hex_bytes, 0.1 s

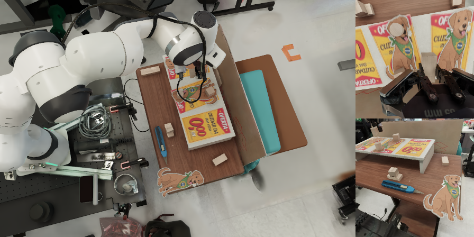R 91 1010 524, 1 100 1, -12 -1 99, 30. Camera 1159, 1 95 30, 100 -1 0

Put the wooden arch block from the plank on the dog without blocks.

7D889E86E800800800FF8
